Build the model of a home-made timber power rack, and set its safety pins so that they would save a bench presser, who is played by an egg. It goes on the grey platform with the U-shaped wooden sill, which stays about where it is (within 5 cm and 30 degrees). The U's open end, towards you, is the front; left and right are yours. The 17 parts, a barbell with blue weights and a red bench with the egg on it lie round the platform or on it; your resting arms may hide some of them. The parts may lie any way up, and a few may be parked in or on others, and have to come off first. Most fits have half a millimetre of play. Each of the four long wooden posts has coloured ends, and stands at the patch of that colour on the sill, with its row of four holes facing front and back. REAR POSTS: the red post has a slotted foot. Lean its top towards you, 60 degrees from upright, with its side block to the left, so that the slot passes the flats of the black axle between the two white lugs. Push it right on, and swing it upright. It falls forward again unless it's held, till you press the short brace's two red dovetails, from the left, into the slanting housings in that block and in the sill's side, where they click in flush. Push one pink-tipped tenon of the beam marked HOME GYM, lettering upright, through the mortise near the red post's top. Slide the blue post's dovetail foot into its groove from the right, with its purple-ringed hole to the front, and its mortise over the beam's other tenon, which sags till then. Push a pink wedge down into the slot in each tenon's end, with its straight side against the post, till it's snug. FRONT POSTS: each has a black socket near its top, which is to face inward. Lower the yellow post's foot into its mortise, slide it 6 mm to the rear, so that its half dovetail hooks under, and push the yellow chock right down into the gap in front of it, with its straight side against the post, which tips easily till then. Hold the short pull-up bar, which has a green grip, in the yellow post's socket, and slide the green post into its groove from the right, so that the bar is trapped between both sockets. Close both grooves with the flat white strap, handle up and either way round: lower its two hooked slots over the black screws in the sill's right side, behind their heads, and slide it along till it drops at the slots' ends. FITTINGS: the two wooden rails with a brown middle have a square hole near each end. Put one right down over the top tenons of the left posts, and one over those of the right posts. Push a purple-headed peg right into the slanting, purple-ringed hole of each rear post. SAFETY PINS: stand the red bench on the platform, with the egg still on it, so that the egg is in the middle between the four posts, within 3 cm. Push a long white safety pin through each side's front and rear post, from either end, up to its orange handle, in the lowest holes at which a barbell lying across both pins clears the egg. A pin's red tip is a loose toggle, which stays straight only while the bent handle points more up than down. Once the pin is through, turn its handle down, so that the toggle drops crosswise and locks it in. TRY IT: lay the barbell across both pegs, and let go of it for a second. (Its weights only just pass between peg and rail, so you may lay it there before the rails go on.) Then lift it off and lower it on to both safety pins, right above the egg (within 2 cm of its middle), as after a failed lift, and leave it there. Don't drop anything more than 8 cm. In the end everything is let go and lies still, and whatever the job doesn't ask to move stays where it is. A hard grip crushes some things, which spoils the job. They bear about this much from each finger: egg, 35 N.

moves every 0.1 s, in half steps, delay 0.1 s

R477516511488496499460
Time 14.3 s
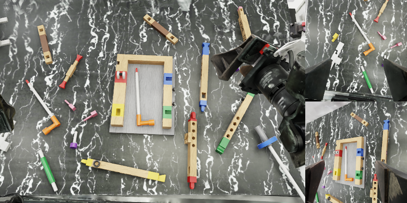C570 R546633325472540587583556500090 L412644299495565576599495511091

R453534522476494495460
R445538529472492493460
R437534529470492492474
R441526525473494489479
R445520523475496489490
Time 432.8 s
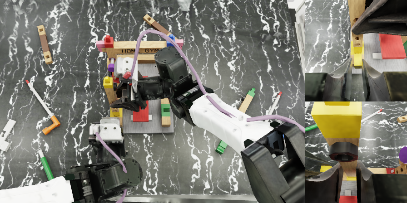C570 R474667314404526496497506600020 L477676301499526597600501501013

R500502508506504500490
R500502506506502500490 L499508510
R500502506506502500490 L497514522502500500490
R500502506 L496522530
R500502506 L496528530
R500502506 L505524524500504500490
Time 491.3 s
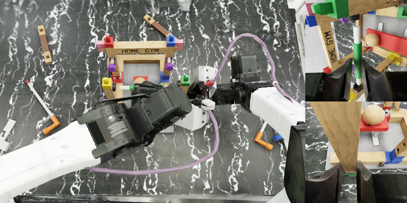C570 R519678316404527502502502600020 L501647314528567568500571430013

L499482510506498494490
L498484506504498496490
L498484502
L498486500
L500488498
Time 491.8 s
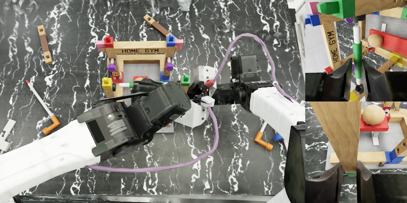C570 R519678316404527502502502600020 L501647316528566570502573431014

L500488498
L500488498
L500488498
L500490498
L500492498
L502494500
hold
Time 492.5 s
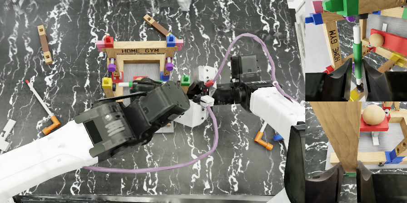C570 R519678316404527502502502600020 L501645316529565571503573432014

hold
hold
L498506498
L498506498
L500506498
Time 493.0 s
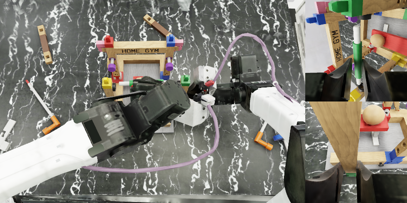C570 R519678316404527502502502600020 L501644316529565571503573432014

L500506498
L500504500
L500504500
L494510498498500504490
L490514493496500508490
L486516491495500510490
L482518491495500512490
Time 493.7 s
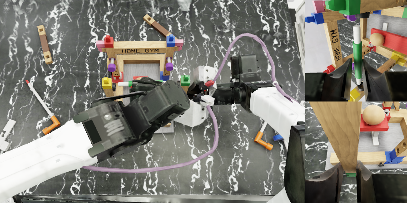C570 R519678316404527502502502600020 L500645315528566570501572431014

L484516493495500510490
L486514493496500508490
L488514495496500508490
L488512495496500508490
L490512497496500506490
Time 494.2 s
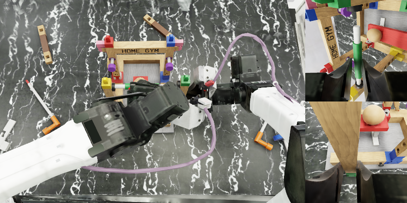C570 R519678316404527502502502600020 L498646314525568569499571430014

L492510496
L496504500500498500490
L500498502502498496490
L498498504
L496498502502496498490
L496500502
L496498502
L496498502
L496498502
L496498502
L496500502
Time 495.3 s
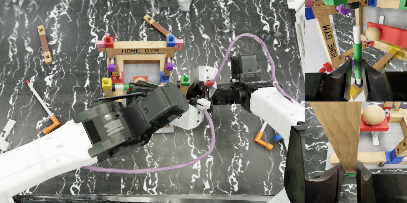C570 R519678316404527502502502600020 L497647314524569568498571429014

hold
hold
hold
hold
R496500498500498500490
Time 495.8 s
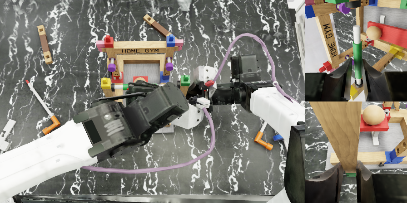C570 R519678316404527502502502600020 L497647314523568569499571430014

R492500494
R488500493500496500490
R486500493500494500490
R484498493502494502490
R484498495500494502490
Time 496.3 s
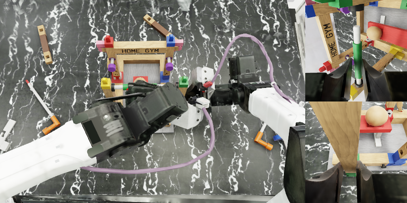C570 R518679315404527500501504600020 L497647314524568569500571430014

R486498497
R486498497502494502490
R488498499
R488498499
R490496499
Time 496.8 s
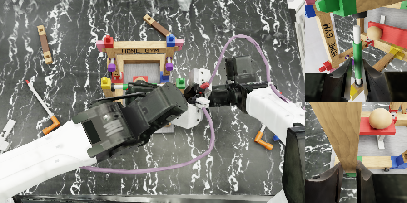C570 R516679314404527498499504600020 L497647314524568569500571430013

R490498499
R490496503
R492494506502500502490
R488492507
R486492505502498504490
R486492503504498504490
R486492503506496504490
R486492503506496504490
R488492503506496504490
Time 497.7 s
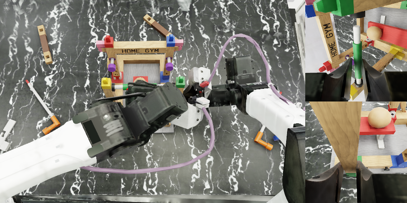C570 R516679314404527499500506600020 L497647314524568569500571430013

R486492503506496506490
R486492503506496506490
R488492503506496504490
R488492503508494504490
R490492501508494504490
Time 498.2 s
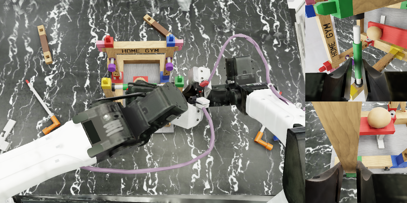C570 R516679314404527499501506600020 L497647314524568569500571430013

R490492503506496504490
R492492502506496504490
R496494502504498504490
R496494502504498504490
R496494502504498504490
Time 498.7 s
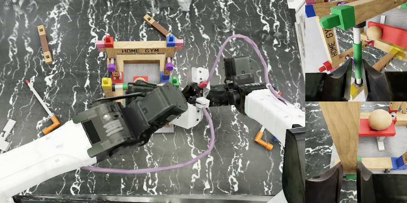C570 R515678314404527498500505600020 L497647314523568569500571430013

R496494502504498504490
R496494502
R496494502504498504490
R496494502
R496494502504498504490
R496494502
R496494502504498504490
R504496502504498506490
R512498501505498510490
R516498499507498514490
R522498499507498518490
R518496501503500516490
R514496505499500514490
R508500504497500510490
R504504502492500506490
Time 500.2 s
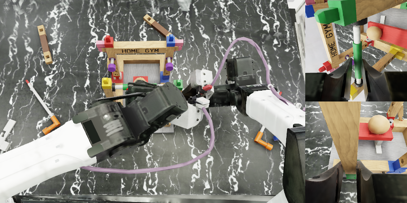C570 R515677314403522498498499600020 L497647314524568569500571430013

R504502502492500506490
R506502506492502506490
R506500506492502506490
R506500508492502506490
R506498508494500506490
R504498508494500506490
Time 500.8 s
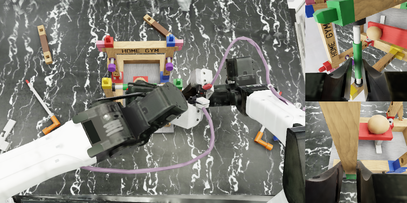C570 R515677314403522498498500600020 L497647314524568569500571430013

R504500504496500506490
R504502502496500508490
R498500500496500508490
R492500500496498508490
R494498500496498508490
R498498500494498506490
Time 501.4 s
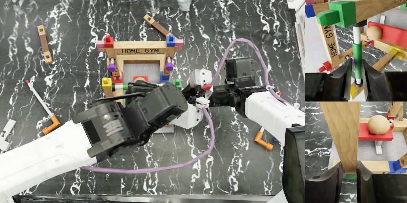C570 R515677314402522498498500600020 L497647314524568569500571430013

R500498500496498506490
R500498500496498506490
R502496500496500508490
R504494502495500510490
R502494504497500510490
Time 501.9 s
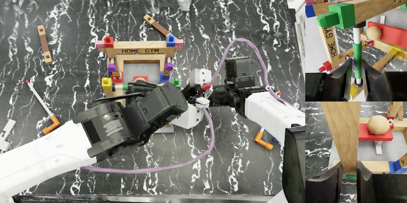C570 R515677315402521499499501600020 L497647314524568569500571430013

R502494506497498510490
R504498506498498508490
R504502504500498506490
R506502500
R506504498
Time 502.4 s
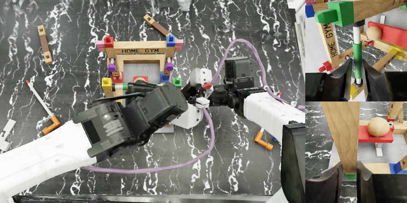C570 R514677315402518497497501600020 L497647314524568569500571430013

R508500494
R506498492
R508494496
R508492498
R508492502
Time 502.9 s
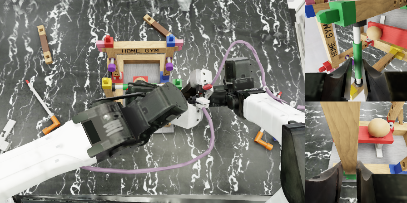C570 R514677314402517497497500600020 L497647314524568569500571430013

R510492505
R510494503
R508496502
R508496502
R508496502
R508496502
R508496502
R508496502
R508496502
R508496502
R508496502
R506496500
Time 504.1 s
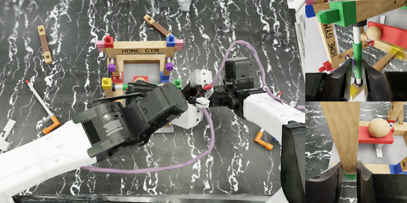C570 R514677314402517497497500600020 L497647314524568569500571430013

R506496500
R504498500
R504498500
R504496500
R504496500
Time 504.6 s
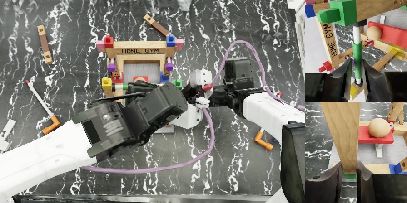C570 R514677314402518497497500600020 L497647314524568569500571430013

R504498500
R504498500
R504496500
R504496500
R504498500
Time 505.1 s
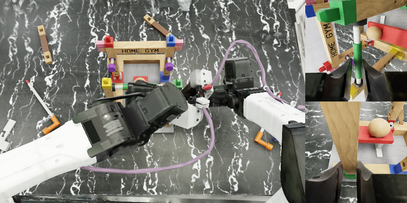C570 R514677314402518497497500600020 L497647314524568569500571430013

R504498500 L500498500500504500490
R504496500 L500498498
R504496500 L500498496500508500490
R504498500 L498498494500508500490
L498496496500508498490
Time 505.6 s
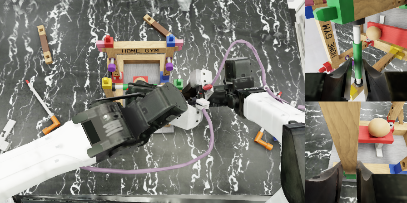C570 R514677314402518497497500600020 L496647314524569568497571430013

L502494500
L504496502
L504496504
L504496504
L504496504
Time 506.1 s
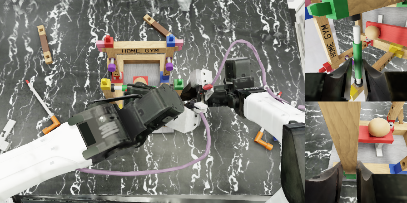C570 R514677314402518497497500600020 L497647313526569567495571429013

L502496504
L502496502
hold
hold
hold
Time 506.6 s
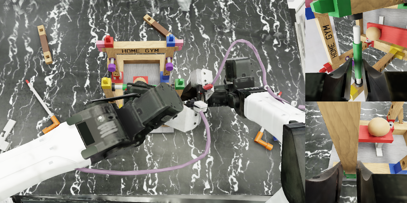C570 R514677314402518497497501600020 L497647314527569568496571430013

hold
R494500498496500500490
R488500499494500500490
R486502497
R480500497
R476500493
R474500493
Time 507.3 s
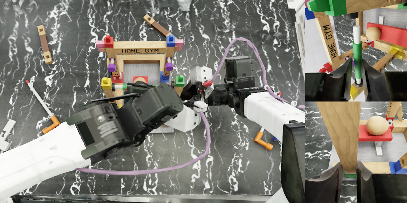C570 R514677315402518498499505600020 L497647314527569568496571430013

R476500493
R476500493506496500490
R478500493506496500490
R478500493506496500490
R478500493506496500490
